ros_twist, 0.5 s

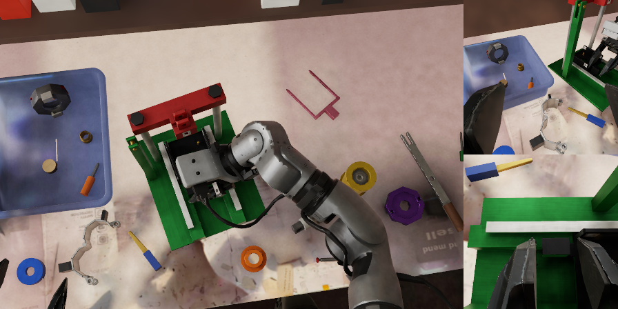R 296 73 47, -19 68 -71, 96 27 0, 32. L 163 279 200, 89 -37 -26, -37 -93 2, 80. Camera 107 22 899, 27 -3 -96, -9 -100 0

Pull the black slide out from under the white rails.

right_twist: {linear: {x: -0.001, y: 0.001, z: 0.001}, angular: {x: -0.01, y: 0.00, z: 0.00}}
right_gripper: {position: 0.026}
left_twist: {linear: {x: 0.000, y: 0.000, z: 0.000}, angular: {x: 0.00, y: 0.00, z: 0.00}}
left_gripper: {position: 0.080}
